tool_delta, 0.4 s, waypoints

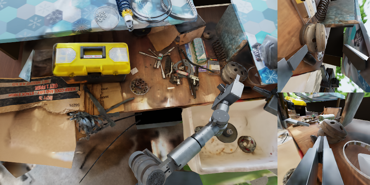R 579 784 273, -74 28 61, 63 -1 78, 0. L 452 759 300, 53 31 79, 18 -95 25, 71. Camera 851, -2 95 31, 100 2 0

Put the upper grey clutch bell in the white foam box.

R503500510500502501500 L498495510499500500498
